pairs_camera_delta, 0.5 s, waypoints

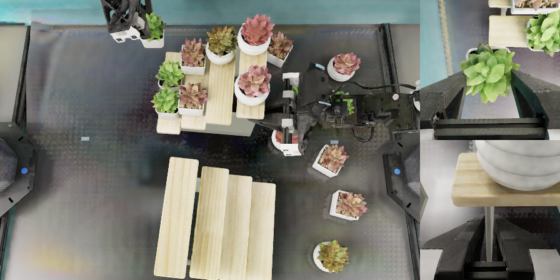R 84 -49 735, -93 3 37, 8 -95 29, 7. L -125 -235 752, 35 27 90, -3 96 -28, 43. Camera 811, 2 -29 -96

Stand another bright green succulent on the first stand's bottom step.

R: grip=-7 | L: position x=+31 y=+23 z=+27 rotation rx=-1.4 ry=+1.4 rz=+5.8 grip=-43
